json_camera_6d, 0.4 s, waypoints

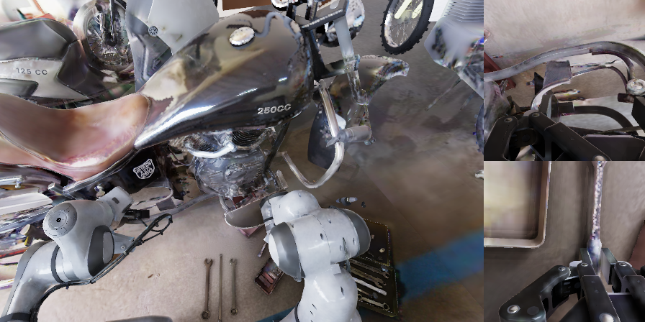R 144 372 1160, -30 45 84, -79 -61 4, 19. L -382 189 817, -2 20 98, -100 5 -3, 89. Camera 1146, -1 -64 -76
{"right": {"position": [0.144, 0.372, 1.160], "rotation": [-0.533, 0.655, -0.535, -0.792, -0.609, 0.042], "gripper": 0.019}, "left": {"position": [-0.382, 0.189, 0.817], "rotation": [0.057, 0.979, -0.194, -0.998, 0.052, -0.029], "gripper": 0.089}}

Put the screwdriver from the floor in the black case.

{"right": {"position": [0.179, 0.358, 1.100], "rotation": [-0.539, 0.647, -0.539, -0.794, -0.603, 0.071], "gripper": 0.000}, "left": {"position": [-0.382, 0.189, 0.817], "rotation": [0.057, 0.979, -0.194, -0.998, 0.052, -0.029], "gripper": 0.089}}
